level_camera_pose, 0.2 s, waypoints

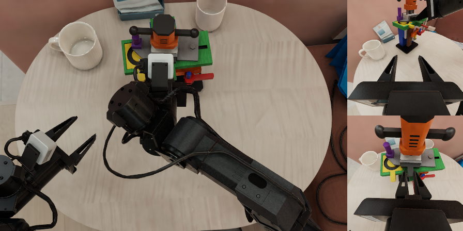R -21 705 279, 2 52 85, 100 0 -2, 14. L -185 739 168, 62 23 75, 77 -1 -64, 53. Camera 910, 0 97 26, 100 0 0
R495676320502552585600500498014 L454685292562523575577499436053

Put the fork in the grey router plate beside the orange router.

R495676320502552585600500498027 L454684293561523576578499437032
